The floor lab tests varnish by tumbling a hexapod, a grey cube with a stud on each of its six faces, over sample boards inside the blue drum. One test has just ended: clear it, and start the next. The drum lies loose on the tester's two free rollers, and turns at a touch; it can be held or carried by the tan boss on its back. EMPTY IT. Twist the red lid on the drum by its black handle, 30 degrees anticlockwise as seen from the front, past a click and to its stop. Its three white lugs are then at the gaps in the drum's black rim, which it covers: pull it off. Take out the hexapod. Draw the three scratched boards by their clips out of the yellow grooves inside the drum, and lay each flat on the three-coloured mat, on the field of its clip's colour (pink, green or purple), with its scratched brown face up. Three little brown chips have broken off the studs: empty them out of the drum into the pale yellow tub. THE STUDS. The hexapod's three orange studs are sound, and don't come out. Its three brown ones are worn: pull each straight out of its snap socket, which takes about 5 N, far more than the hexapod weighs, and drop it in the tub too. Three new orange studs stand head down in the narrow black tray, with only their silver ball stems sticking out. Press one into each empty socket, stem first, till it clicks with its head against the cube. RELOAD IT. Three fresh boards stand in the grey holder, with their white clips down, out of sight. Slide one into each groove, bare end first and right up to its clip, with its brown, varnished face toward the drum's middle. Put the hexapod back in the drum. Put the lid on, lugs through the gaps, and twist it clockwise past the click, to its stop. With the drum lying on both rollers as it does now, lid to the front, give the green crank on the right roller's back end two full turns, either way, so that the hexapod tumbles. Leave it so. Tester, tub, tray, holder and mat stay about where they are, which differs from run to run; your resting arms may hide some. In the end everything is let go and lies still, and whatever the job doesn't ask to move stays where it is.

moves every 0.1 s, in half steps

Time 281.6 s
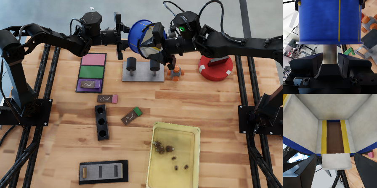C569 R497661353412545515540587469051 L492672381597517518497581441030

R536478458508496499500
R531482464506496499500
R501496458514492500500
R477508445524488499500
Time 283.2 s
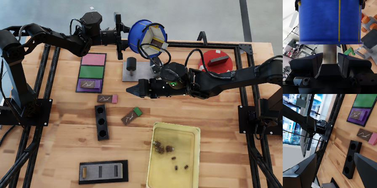C569 R482667315409540511541585534051 L492672381597517518497581441030

R470514452522490499500
R470514454522490501500
R466514447526488499500
R472514452524488499500
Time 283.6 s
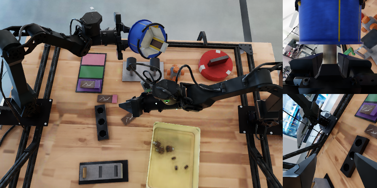C569 R476670305408538509537577552051 L492672381597517518497581441030

R470512452524488499500
R464516447526488499500
R470512452522490501500
R470512452522490501500
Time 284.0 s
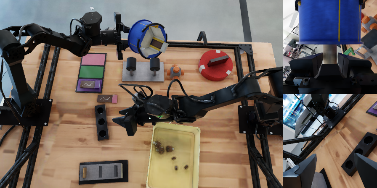C569 R470673295407537507532567567051 L492672381597517518497581441030

R466514447526488499500
R470510452522488499500
R470512452524488499500
R466514447526488499500
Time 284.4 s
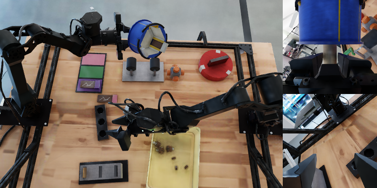C569 R464676285407537505526555580051 L492672381597517518497581441030

R472512454522490501500
R470512452522490501500
R464514447526488499500
R470512454524488499500
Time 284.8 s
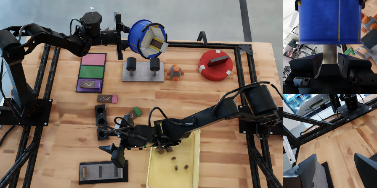C569 R457679275407536503518540590051 L492672381597517518497581441030

R472512452524488499500
R466516447526488499500
R470512452522490499500
R472512452524490499500
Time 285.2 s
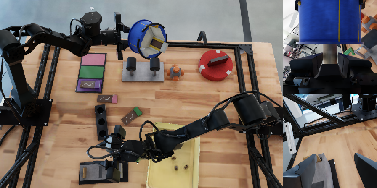C569 R451682265407537500510524596051 L492672381597517518497581441030

R469512456524490501500
R472510454522490501500
R483506474512494500500
R486504480510496499500
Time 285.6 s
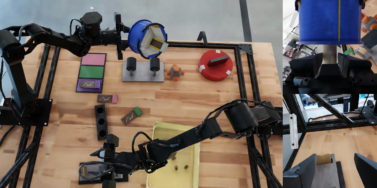C569 R447684258407537499504512599051 L492672381597517518497581441030

R484506480510494499500
R485506478512494500500
R488506482510496499500
R492504485508496501500
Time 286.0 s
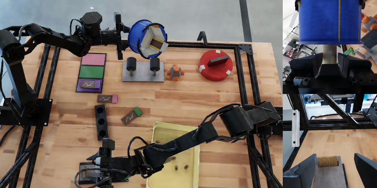C569 R444685254407538498500505600051 L492672381597517518497581441030

R494504487506496501500
R493504493
R493504491504498499500
R495502491
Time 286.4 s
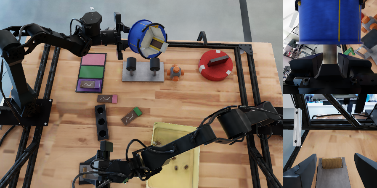C569 R443686252407538498498502600051 L492672381597517518497581441030

R495502491504498501500
R495502493
R497502496
hold
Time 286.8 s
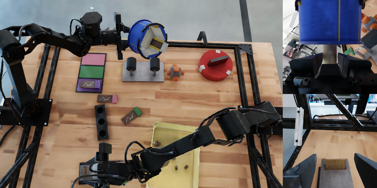C569 R442686251407537497497500600051 L492672381597517518497581441030

hold
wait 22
R494516501502500498500
R486528500
R482538500500498500500
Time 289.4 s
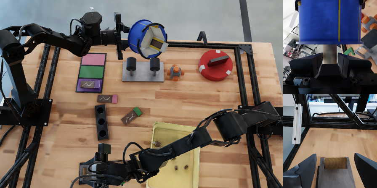C569 R441690251408538498498500600051 L492672381597517518497581441030

R482536500
R488518500
R496506499
R500496498500498500460
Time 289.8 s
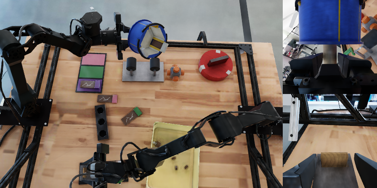C569 R439694252408538497497500600045 L492672381597517518497581441030

R500500498500498500460
R500500498500500500460
R500500498500500500467
R500498498500500500467
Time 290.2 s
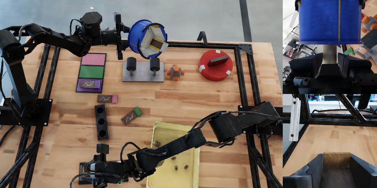C569 R439694251408538496496500600034 L492672381597517518497581441030

R500498498500500500467
R502450498
R504404502
R509388509500500498490
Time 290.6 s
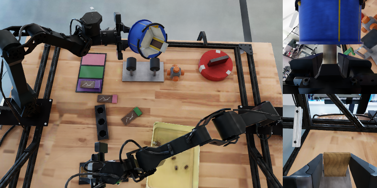C569 R439683252408539497496500600033 L492672381597517518497581441030

R515396512501500496490
R530452532500500486490
R542496548499500476490
R549516557500502472490
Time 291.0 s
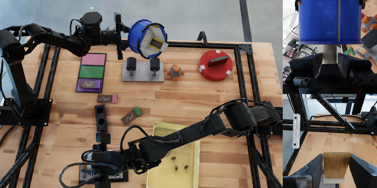C569 R445675259413549497497500600033 L492672381597517518497581441030

R530512532500500484490
R530506532500500486490
R541508542501500480490
R550512555499502474490
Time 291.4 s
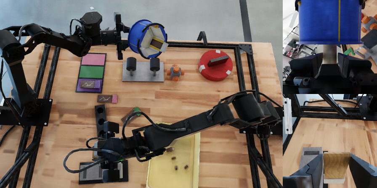C569 R453676267420560498498501600033 L492672381597517518497581441030

R530508534500500484490
R532508532500500484490
R541512543501500478490
R550514555499502474490
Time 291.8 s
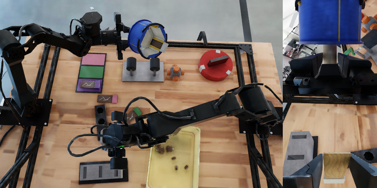C569 R461678276430571499500501600033 L492672381597517518497581441030

R532508536500502484490
R532510530500500484490
R541514540501500478490
R550516555499502474490
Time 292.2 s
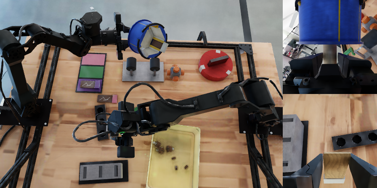C569 R469680284440580499501501600033 L492672381597517518497581441030

R532510534500500484490
R532510530500500484490
R542518538499500478490
R550520551499502474490
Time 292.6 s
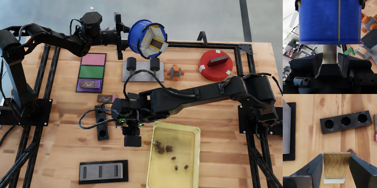C569 R477683293453588500502502600033 L492672381597517518497581441030

R530512532500500484490
R531510528500500484490
R542518538501500478490
R552524549499502474490
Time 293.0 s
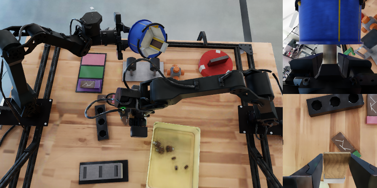C569 R485685300466594500503501600033 L492672381597517518497581441030

R532516530500502484490
R531516528500500486490
R542524536501500480490
R553530547500502472490
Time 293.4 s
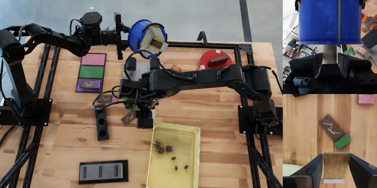C569 R493689307478598500504501600033 L492672381597517518497581441030

R533518526500502482490
R531518526500500484490
R542524536501500480490
R553530547499502474490
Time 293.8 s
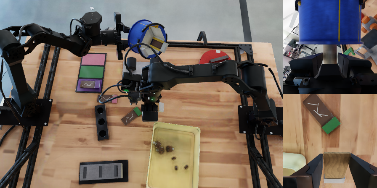C569 R501693314492600499505501600033 L492672381597517518497581441030

R533520526500500482490
R531522526500500484490
R540528535501502480490
R540530535501502480490
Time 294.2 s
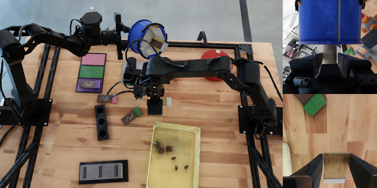C569 R509698321506600499507500600033 L492672381597517518497581441030

R533536528500502484490
R527542524500500486490
R518548516499500490490
R507548507
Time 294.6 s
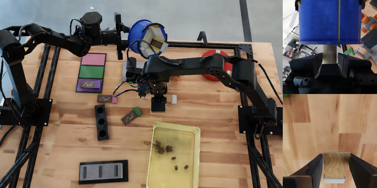C569 R514706325514599499507500600033 L492672381597517518497581441030

R500528500
R500510500
R500500500500500500521
R500498500500500500521
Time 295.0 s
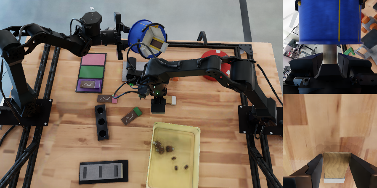C569 R514708325514599499507500600042 L492672381597517518497581441030

R500498498500500500518
R498500500
hold
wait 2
R510494499502498516500
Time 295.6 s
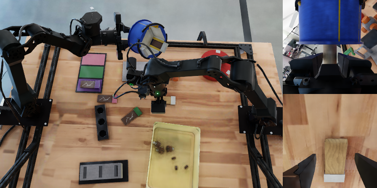C569 R515708325513599499507500600052 L492672381597517518497581441030

R520490499502498531500
R524488499503500537500
R524492499503500539500
R527492497503500539500
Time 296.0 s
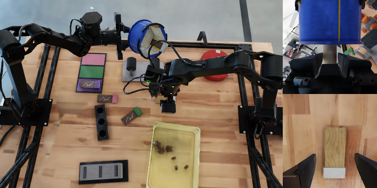C569 R519706324488599501507500600052 L492672381597517518497581441030

R527496497503500537500
R526496499503500537500
R526498499503498537500
R529500498501498538500
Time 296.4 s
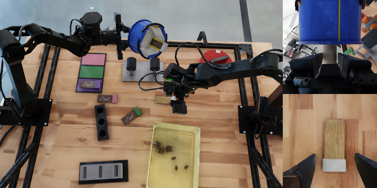C569 R524706324462593503507499600052 L492672381597517518497581441030

R527500497501498538500
R529504498503500537500
R526502499503500537500
R526502499504500535500
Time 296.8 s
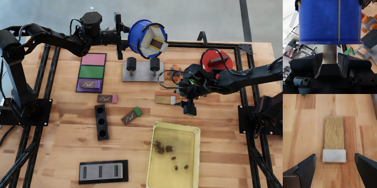C569 R530706324440580505508500600052 L492672381597517518497581441030

R522500499502498531500
R519502496501498524500
R510502497500500512500
R508500499501500510500
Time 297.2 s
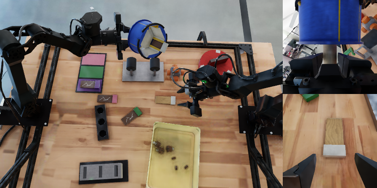C569 R532706323429570505507500600052 L492672381597517518497581441030

R508500499500500512500
R512502500500500512500
R510500499500500512500
R510504499501500510500
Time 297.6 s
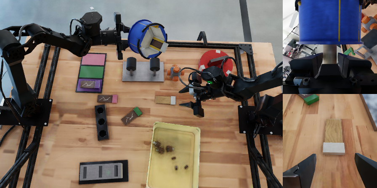C569 R534706323423564506507500600052 L492672381597517518497581441030

R510502497500500512500
R506502499501500506500
hold
hold
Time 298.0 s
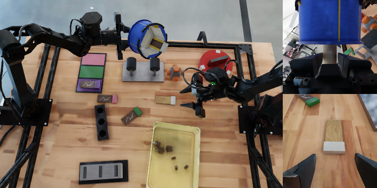C569 R535706323420560506507500600052 L492672381597517518497581441030

hold
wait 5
R490506501
R478514501500502500500
R471516502500504502500
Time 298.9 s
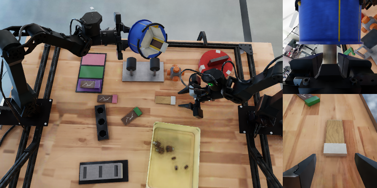C569 R532708323421561506507500600052 L492672381597517518497581441030

R471516504
R471516504500504500500
R471516502
R484510502
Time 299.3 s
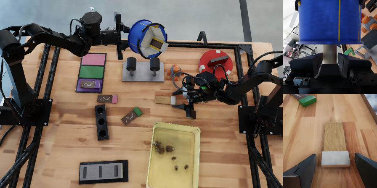C569 R527711324421561508510499600052 L492672381597517518497581441030

R494504501
R500500500500502500460
R500500502500502502460
R502500500500500500460
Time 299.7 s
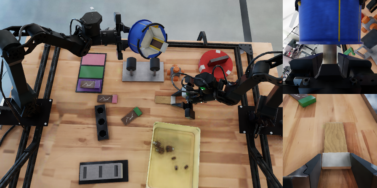C569 R527712324421560509511499599037 L492672381597517518497581441030

R500498500500500500463
R502500500500500500463
R500500500500500500463
R501460506496504499490
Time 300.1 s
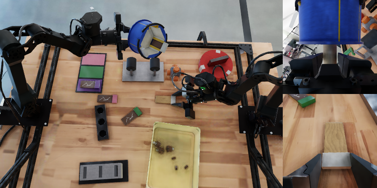C569 R526710324420560509511499599037 L492672381597517518497581441030

R501418510492508497490
R499402524487520494490
R498406532481528494490
R495404540476532495490
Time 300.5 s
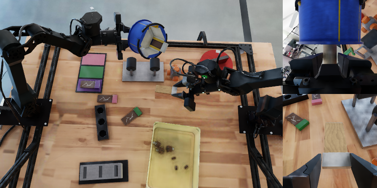C569 R526693329425564514525509596037 L492672381597517518497581441030

R497406540477532493490
R495406540477532493490
R497408540477532493490
R497408540477532493490
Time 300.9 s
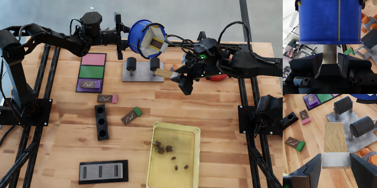C569 R524674337432571519547522586037 L492672381597517518497581441030

R497408540477532493490
R497408540477534491490
R497410540477534491490
R497408540477532493490
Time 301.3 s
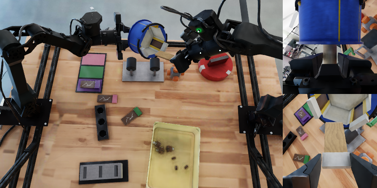C569 R523656345442578523567530568037 L492672381597517518497581441030

R495410538477532493490
R495414540477532493490
R493418537477530493490
R492452531486520496490
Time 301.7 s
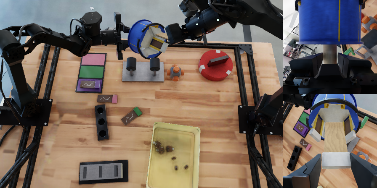C569 R521640353450584522581535547037 L492672381597517518497581441030

R491486521494508499490
R490500515
R490500513
R493500509500502500490
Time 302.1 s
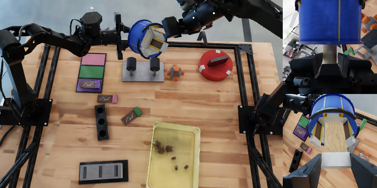C569 R519639356451584523582535545037 L492672381597517518497581441030

R495500509
R495500507
R495500509498502500490
R497500508
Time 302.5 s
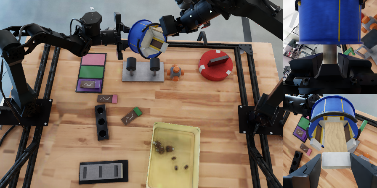C569 R518640358452585523583535544037 L492672381597517518497581441030

R498500504
hold
hold
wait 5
R498500502500502500490
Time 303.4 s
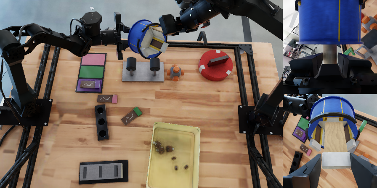C569 R518640358452585522583535544037 L492672381597517518497581441030

R493502505
R493500505500504498490
R495502505
R495504507
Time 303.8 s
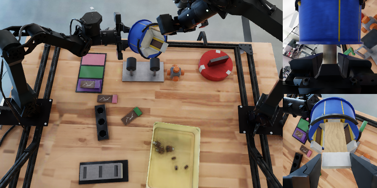C569 R517640359453585523584535542037 L492672381597517518497581441030

R495506507
R495502507
R495502505
R495504507
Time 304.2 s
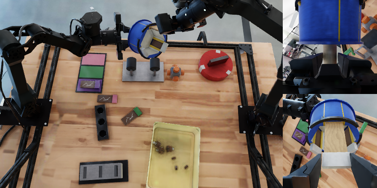C569 R516641360453585523584535542037 L492672381597517518497581441030

R495506507
R497504506
R497502506
R495502505
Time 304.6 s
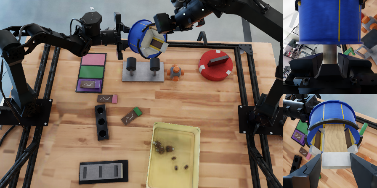C569 R515642361453585523584534542037 L492672381597517518497581441030

R493506507
R495504507
R495504507
R493506505
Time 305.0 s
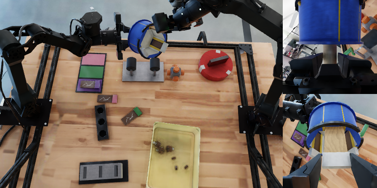C569 R514643363453585523584534542037 L492672381597517518497581441030

R493504507
R493506507
R495504507
R495504507
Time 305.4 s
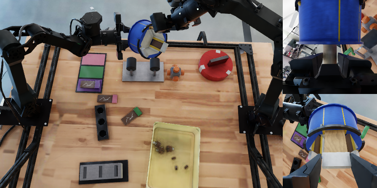C569 R512644364453585523584534542037 L492672381597517518497581441030

R495504507
R495504505
R495506505
R495506507
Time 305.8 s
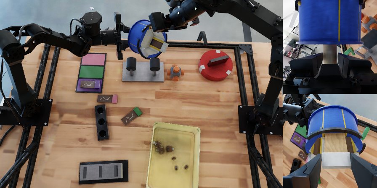C569 R512645365453585523584534542037 L492672381597517518497581441030

R493504507
R495504505
R497504508
R495504507
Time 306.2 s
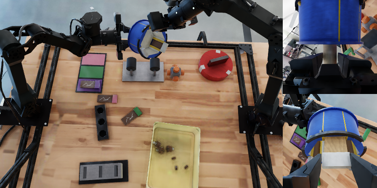C569 R511646366453585523584535542037 L492672381597517518497581441030

R495504507
R495506507
R495504507
R493504507
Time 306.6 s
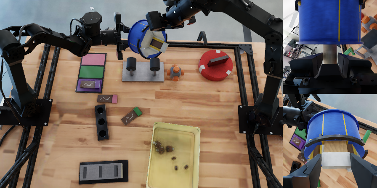C569 R509647368453585523584535542037 L492672381597517518497581441030

R495506505
R495504505
R495506505
R495506507
